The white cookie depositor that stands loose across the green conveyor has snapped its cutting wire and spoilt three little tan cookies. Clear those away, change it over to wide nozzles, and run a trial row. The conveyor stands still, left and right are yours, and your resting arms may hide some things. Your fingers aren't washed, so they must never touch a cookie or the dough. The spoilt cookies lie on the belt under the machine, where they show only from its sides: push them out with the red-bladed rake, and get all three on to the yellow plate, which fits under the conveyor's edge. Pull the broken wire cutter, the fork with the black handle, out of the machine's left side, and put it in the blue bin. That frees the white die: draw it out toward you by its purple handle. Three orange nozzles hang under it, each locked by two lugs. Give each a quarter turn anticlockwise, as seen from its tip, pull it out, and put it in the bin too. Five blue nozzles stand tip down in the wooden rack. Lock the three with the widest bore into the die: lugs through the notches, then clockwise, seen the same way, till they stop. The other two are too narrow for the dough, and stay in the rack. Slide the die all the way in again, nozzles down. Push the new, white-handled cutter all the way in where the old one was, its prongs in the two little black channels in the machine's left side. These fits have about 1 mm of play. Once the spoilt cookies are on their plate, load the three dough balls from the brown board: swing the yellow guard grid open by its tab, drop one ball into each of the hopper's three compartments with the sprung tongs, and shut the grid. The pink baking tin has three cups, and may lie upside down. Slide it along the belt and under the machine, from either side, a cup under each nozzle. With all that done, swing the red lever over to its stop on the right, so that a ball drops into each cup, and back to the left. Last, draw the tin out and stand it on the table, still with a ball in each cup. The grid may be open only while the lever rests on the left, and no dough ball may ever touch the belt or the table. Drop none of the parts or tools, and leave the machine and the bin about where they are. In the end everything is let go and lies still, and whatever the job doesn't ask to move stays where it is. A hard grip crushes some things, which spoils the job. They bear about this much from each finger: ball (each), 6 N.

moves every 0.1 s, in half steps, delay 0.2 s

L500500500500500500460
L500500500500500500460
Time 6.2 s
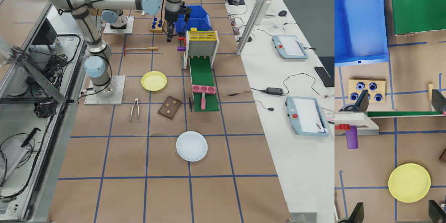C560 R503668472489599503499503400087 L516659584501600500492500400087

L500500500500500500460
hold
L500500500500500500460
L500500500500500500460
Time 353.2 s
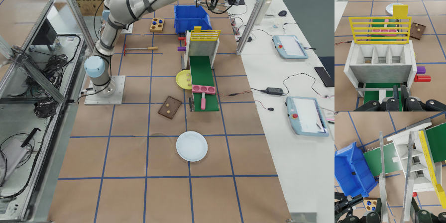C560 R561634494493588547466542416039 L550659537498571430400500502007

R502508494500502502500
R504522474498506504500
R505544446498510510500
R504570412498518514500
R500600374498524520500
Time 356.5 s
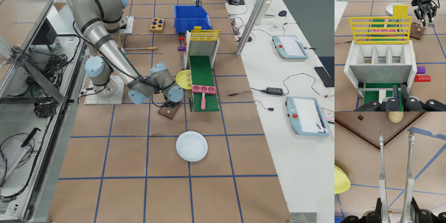C560 R496719421482571568404501473039 L550659537498571430400500502007

hold
R500522500
R500560498
R500578498
R500570498
R500550500
R500528500
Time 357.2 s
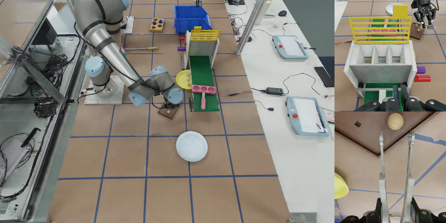C560 R495725421481571568404500473039 L550659537498571430400500502007

R500514500
R500506500
hold
hold
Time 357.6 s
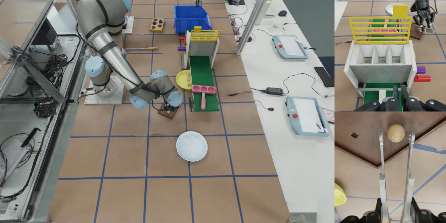C560 R495729421481571568404500473039 L550659537498571430400500502007

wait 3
R500500500
R500502500
R502504500
R502506500
R502508500
R500510500
R500510500
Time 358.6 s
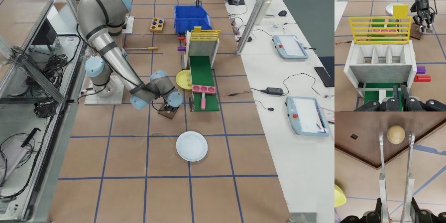C560 R495730421481571568404500473039 L550659537498571430400500502007

R500508500
R500506500
R500504500
hold
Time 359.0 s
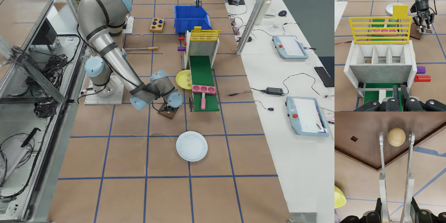C560 R496731421481571568404500473039 L550659537498571430400500502007

hold
R500502500500500500493
R500500500500500500493
R500500500500500500493
hold
R500496500
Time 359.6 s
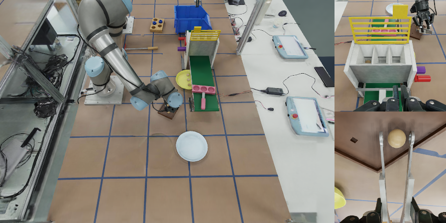C560 R496731421481571568404500473036 L550659537498571430400500502007

R500494500
R500484500
R500476500
R500466500
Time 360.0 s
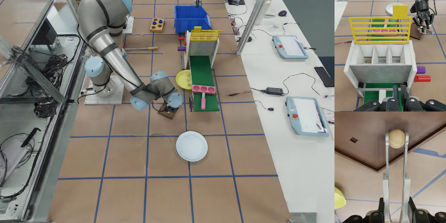C560 R495731421481571568404500473032 L550659537498571430400500502007

R502458500
R502464500
R502474498
R502484498
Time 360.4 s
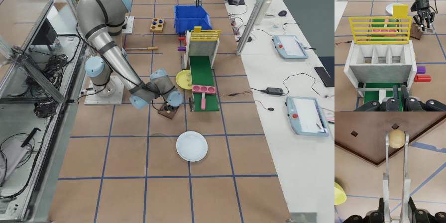C560 R495728421481571568404500473032 L550659537498571430400500502007

R502490498
R500494498
R500496500
hold
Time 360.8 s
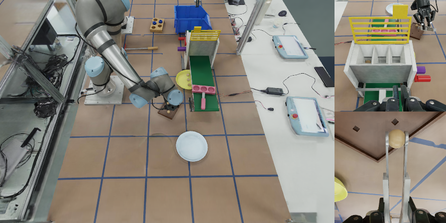C560 R495726421481571568404500473032 L550659537498571430400500502007

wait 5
R504496504498496500500
R518480520496488498500
R537458543492474496500
R557428575486458492500
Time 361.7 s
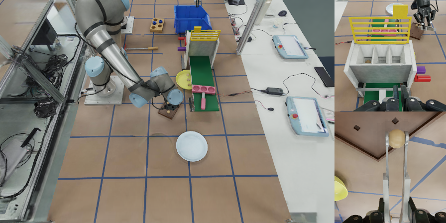C560 R496725421481571568404500473032 L550659537498571430400500502007

R574396613482442488500
R583366653478426484500
R583338693476416482500
R561366661482432484500
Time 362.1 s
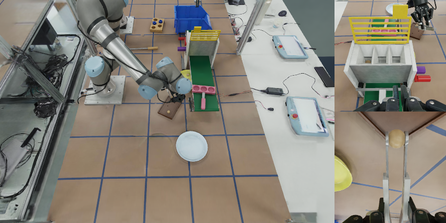C560 R502718429473575561409501459032 L550659537498571430400500502007

R549350687482428482500
R530334710482424478500
R517366670486440482500
R499348694484434480500
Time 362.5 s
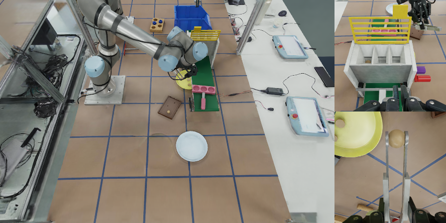C560 R510700450462582544427502432032 L550659537498571430400500502007

R479338704486432478500
R477370662488446482500
R461364669490444480500
R449370659492446482500
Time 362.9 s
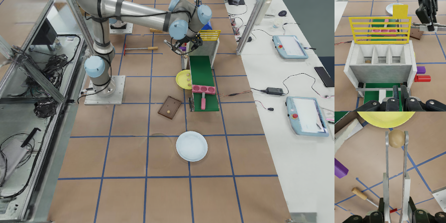C560 R512685470459587529445502416032 L550659537498571430400500502007

R445378647492450482500
R450400619494460486500
R463432581496474490500
R477458548498484494500
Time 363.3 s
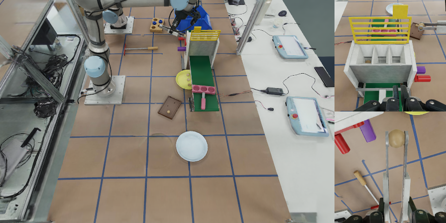C560 R506667492462591514469502405032 L550659537498571430400500502007

R486478526500492496500
R494488514
R496494506
R498496504
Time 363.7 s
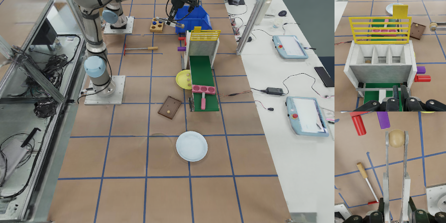C560 R503660499463593510477501403032 L550659537498571430400500502007

hold
hold
hold
R522510504
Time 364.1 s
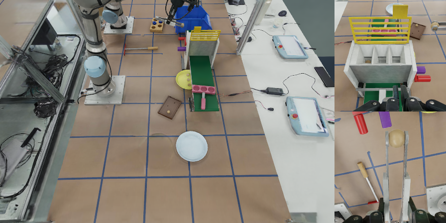C560 R502660500464593510478502403032 L550659537498571430400500502007

R576532509498500498500
R642566520
R698602527496500496500
R719624528496500496500
R672604521
R636592518
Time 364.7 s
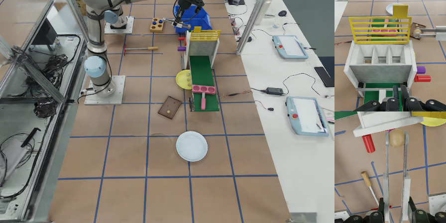C560 R513664502465593509478502402032 L550659537498571430400500502007

R586562511
R552540505
R528524502
R514514500
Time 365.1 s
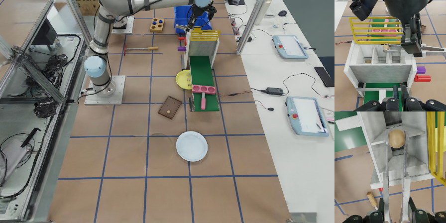C560 R533676504466594508478501402032 L550659537498571430400500502007

R506508500
R504506498
hold
hold
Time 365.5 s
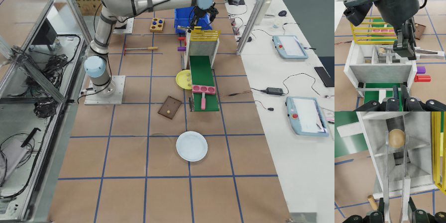C560 R537678505466594508478501402032 L550659537498571430400500502007

hold
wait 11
R500500502500500500506
R500500502500500500506
R500500502500500500506
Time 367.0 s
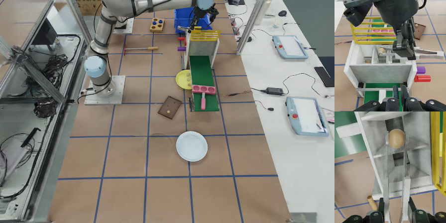C560 R537679505466594508478500402032 L550659537498571430400500502007

R500500500500500500506
hold
hold
hold
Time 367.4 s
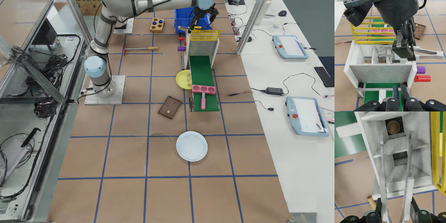C560 R537679505466594508478500402038 L550659537498571430400500502007

R486490500
R446468497504506498500
R390442492508512498500
R334422489514518498500
R296420485516520498500
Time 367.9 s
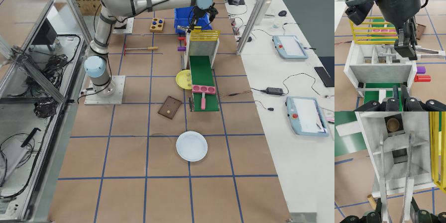C560 R535677505466594509477501403038 L550659537498571430400500502007

R286430488516522498500
R316450489514518498500
R370470492510512498500
R422486495506508498500
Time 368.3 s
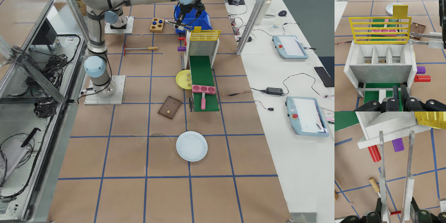C560 R513668503468593517470507405038 L550659537498571430400500502007

R460494497
R482498498
R492500498
R496500498
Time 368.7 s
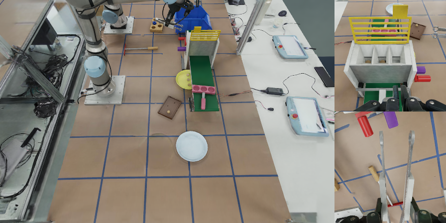C560 R501665503470593521466510406038 L550659537498571430400500502007

hold
hold
R506508490500502502500
R521526462500510506500
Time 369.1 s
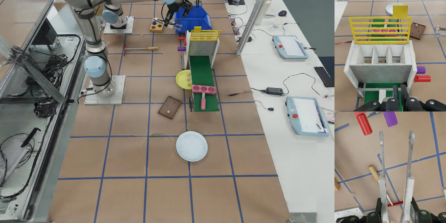C560 R500665503470593521466510407038 L550659537498571430400500502007

R541552419502520512500
R560586367504534518500
R571616311506548524500
R570642263509560530500
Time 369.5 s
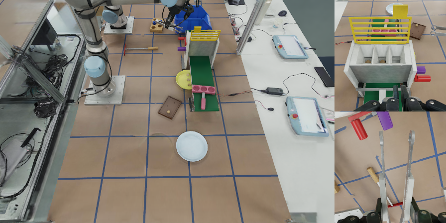C560 R502667498469592523462510408038 L550659537498571430400500502007

R551618303508550524500
R536630277512556526500
R514638258514562528500
R505612304512550522500
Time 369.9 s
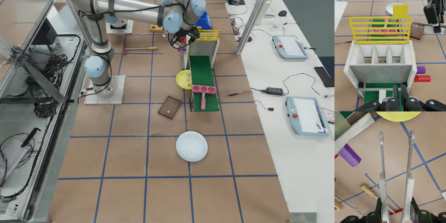C560 R510682474466588533442507419038 L550659537498571430400500502007

R486622282516558524500
R464628275520562524500
R467602323516550518500
R449606317520554518500
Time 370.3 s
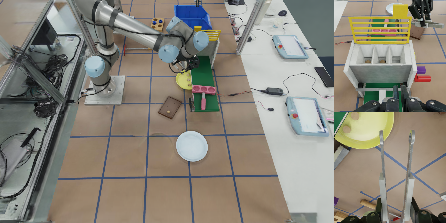C560 R512695451466583544426505433038 L550659537498571430400500502007

R435602325520554518500
R427600331522556516500
R425588353520550514500
R438568389516540510500
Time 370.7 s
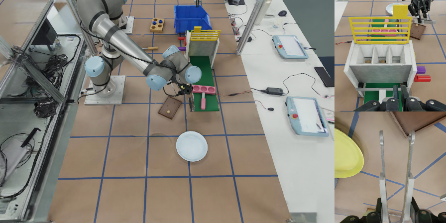C560 R506709425472576559411503454038 L550659537498571430400500502007

R457546429510526506500
R475528460506516504500
R488516480504508502500
R494508490
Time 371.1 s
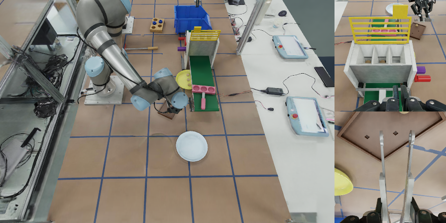C560 R499717411480571568404501470038 L550659537498571430400500502007

R498504496
hold
hold
hold
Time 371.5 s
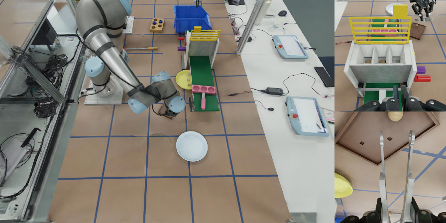C560 R497719409482570570403501474038 L550659537498571430400500502007

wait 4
R502520498
R500560498
R500580498
R498570500
R498550500
R498530500
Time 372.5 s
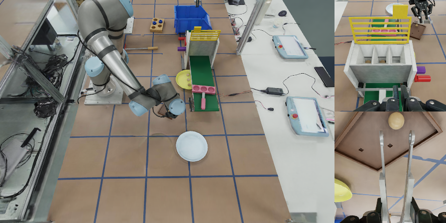C560 R497724408482569570403501474038 L550659537498571430400500502007

R498516500
R498508500
R498504500
hold
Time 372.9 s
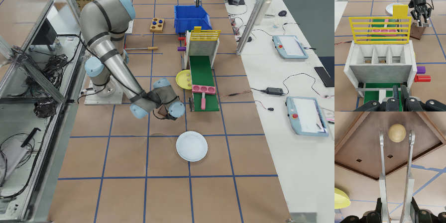C560 R497729408482569570403501474038 L550659537498571430400500502007

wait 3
R500500500
R500502500
R500504500
R500506500
R500508500
R500508500
R500508500
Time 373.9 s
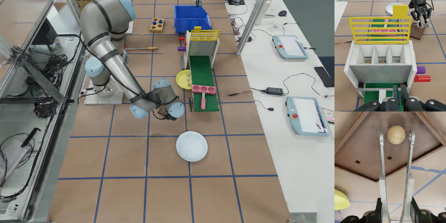C560 R497730408482569570404501474038 L550659537498571430400500502007

R500506500
R500504500
hold
hold
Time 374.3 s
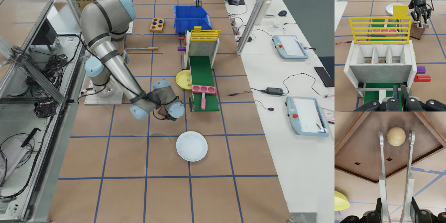C560 R497731408482569570404501474038 L550659537498571430400500502007

R502502500500500500493
R502502500500500500494
R502500500500500500493
hold
R500496500
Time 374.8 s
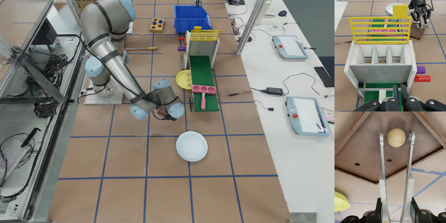C560 R497731408482569570404501474036 L550659537498571430400500502007

R500492500
R500484500
R500476500
R500466500
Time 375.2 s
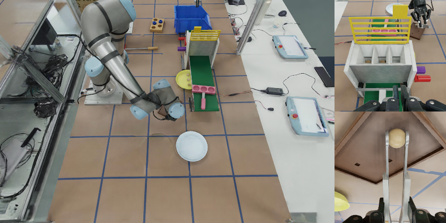C560 R497731408482569570404501474032 L550659537498571430400500502007

R500458500
R500464500
R500474500
R500484500
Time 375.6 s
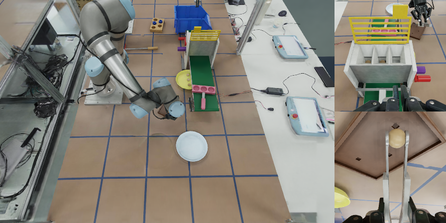C560 R497728408482569570404501474032 L550659537498571430400500502007

R500490500
R500494500
R500496500
hold
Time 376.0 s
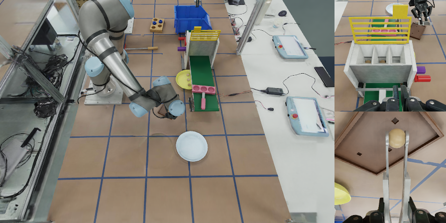C560 R497725408482569570403501474032 L550659537498571430400500502007

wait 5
R508492508500496500500
R529472536498488496500
R557438579496476494500
R586398637496460490500
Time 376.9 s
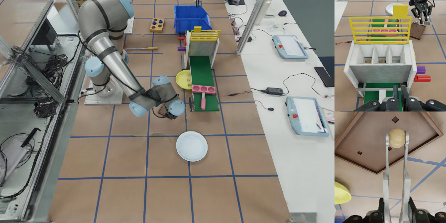C560 R497725409481569570404501473032 L550659537498571430400500502007

R603356700494446486500
R583378675496454488500
R576350723496446484500
R551386671498460488500
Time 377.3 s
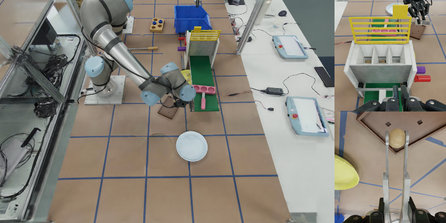C560 R506714422474571565409504460032 L550659537498571430400500502007

R540354723498450486500
R523388674500462488500
R506354730500450486500
R497386678500462488500
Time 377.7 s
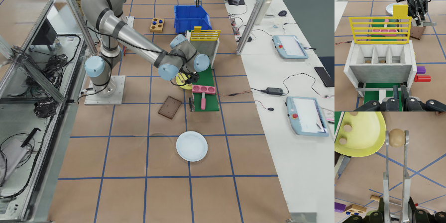C560 R514698446466574558419508442032 L550659537498571430400500502007

R474356724502452486500
R473390672502464490500
R449366705504456488500
R428358715504454488500
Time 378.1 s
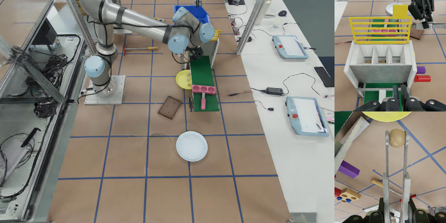C560 R514683470460576551431512429032 L550659537498571430400500502007

R435386673504464490500
R427390661504466490500
R436416623502474492500
R453440585502482494500
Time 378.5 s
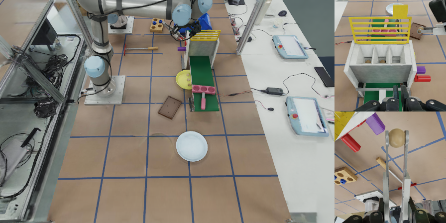C560 R508668494455577545445516418032 L550659537498571430400500502007

R471462553500488496500
R484480528500494498500
R492490514
R496496508
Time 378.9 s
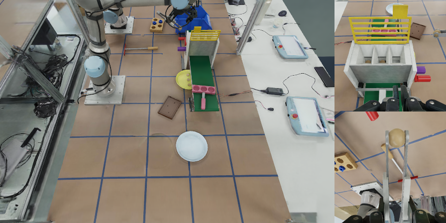C560 R502659505454578541453518414032 L550659537498571430400500502007

R498498504
hold
hold
R512514496496492496500
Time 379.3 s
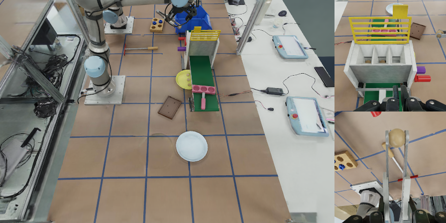C560 R501659507454579541454518413032 L550659537498571430400500502007

R544544485486476488500
R588584474474456476500
R629618468461440467500
R651628469455432461500
R640612476459440465500
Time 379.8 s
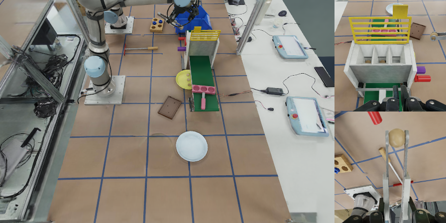C560 R505663505454583533462515409032 L550659537498571430400500502007

R604580484472458474500
R566550491482474484500
R536528495490486492500
R518516498496494496500
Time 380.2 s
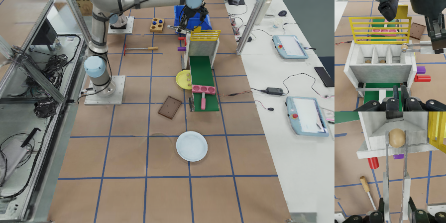C560 R521676502462592508487503401032 L550659537498571430400500502007

R508508498
R504506498
R502504498
hold
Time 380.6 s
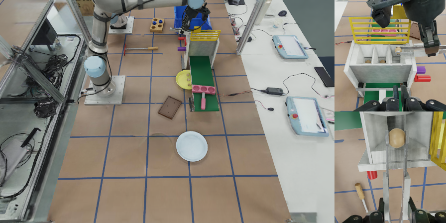C560 R524678502464593504491501400032 L550659537498571430400500502007

hold
hold
hold
hold
